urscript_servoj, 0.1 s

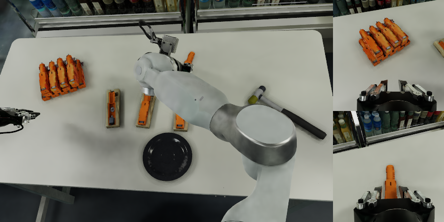R joints 10 73 -65 59 124 -9 60, 732 -123 18, 59 -20 -79, -32 -95 0, 39. L joints -25 -12 77 -106 -98 36 -16, 516 350 92, 51 -14 -85, -26 -97 0, 26. Camera 154 -205 872, 42 15 -90, 6 -99 -13
servoj([0.1831, 1.2722, -1.1366, 1.0338, 2.1660, -0.1594, 1.0444]) # right
rq_move(144) # right
servoj([-0.4371, -0.2094, 1.3469, -1.8574, -1.7122, 0.6290, -0.2825]) # left
rq_move(182) # left

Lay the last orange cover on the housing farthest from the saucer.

servoj([0.1791, 1.2755, -1.1376, 1.0254, 2.1658, -0.1574, 1.0418]) # right
rq_move(148) # right
